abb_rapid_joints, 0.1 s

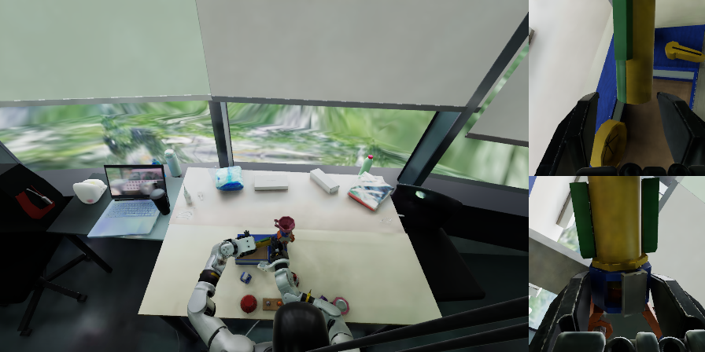R joints -55 -9 63 17 -88 45 33, 413 40 149, 98 20 -3, -8 51 86, 40. L joints -61 57 -46 31 -26 0 -49, 407 132 119, 52 -63 -58, -85 -29 -44, 41. Camera -73 66 1016, 70 4 -71, 6 -100 0
T_ROB_R: MoveAbsJ [-55.1,-9.3,63.3,16.9,-88.1,44.8,33.0], vmax, fine, tool0;
T_ROB_R: g_MoveTo 39.7;
T_ROB_L: MoveAbsJ [-60.9,57.3,-45.6,30.5,-26.2,-0.5,-49.0], vmax, fine, tool0;
T_ROB_L: g_MoveTo 41.3;

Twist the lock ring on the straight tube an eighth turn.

T_ROB_R: MoveAbsJ [-57.6,-8.4,63.1,15.4,-88.4,45.1,42.6], vmax, fine, tool0;
T_ROB_R: g_MoveTo 0.0;
T_ROB_L: MoveAbsJ [-60.8,57.6,-45.7,30.3,-26.2,-0.5,-49.2], vmax, fine, tool0;
T_ROB_L: g_MoveTo 42.2;
